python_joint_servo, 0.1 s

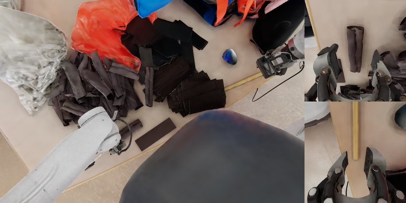R joints -62 15 17 -89 -76 -38 -30, 190 -524 43, 12 41 -90, 96 -28 0, 31. L joints 1 -69 20 -95 -159 16 65, 347 58 48, 0 1 -100, 100 -9 0, 58. Camera 184 15 989, 18 -15 -97, -64 -77 0
right.servo_j([-1.087, 0.268, 0.290, -1.546, -1.323, -0.665, -0.525])
right.gripper.move(0.031)
left.servo_j([0.023, -1.202, 0.347, -1.662, -2.783, 0.277, 1.132])
left.gripper.move(0.058)

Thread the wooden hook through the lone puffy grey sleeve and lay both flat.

right.servo_j([-1.092, 0.247, 0.283, -1.531, -1.325, -0.654, -0.522])
right.gripper.move(0.030)
left.servo_j([0.049, -1.202, 0.332, -1.654, -2.762, 0.281, 1.138])
